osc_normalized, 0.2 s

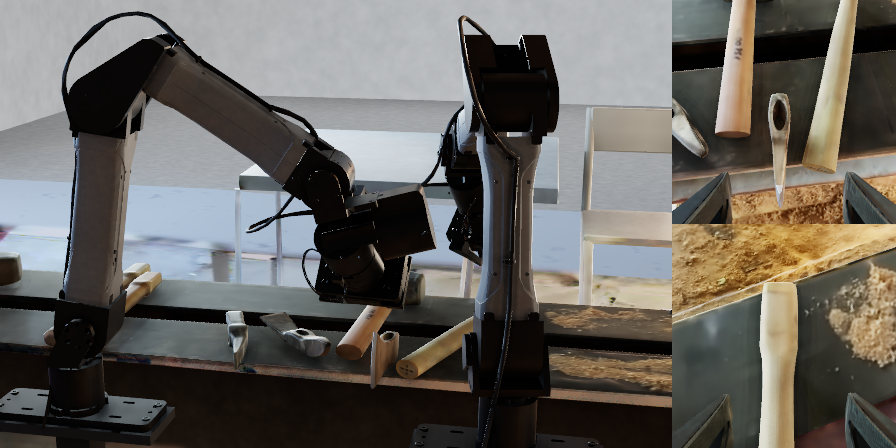R 435 -217 98, 59 -22 -77, -33 -94 1, 58. L 163 -78 122, 79 -9 -61, -11 -99 0, 57. Camera -1057 -278 532, 95 19 -25, 20 -98 0

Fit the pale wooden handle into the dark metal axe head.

[0.000, 0.000, 0.000, 0.001, -0.006, 0.000, -0.16, 0.000, 0.003, 0.003, -0.006, -0.001, 0.002, -0.16]
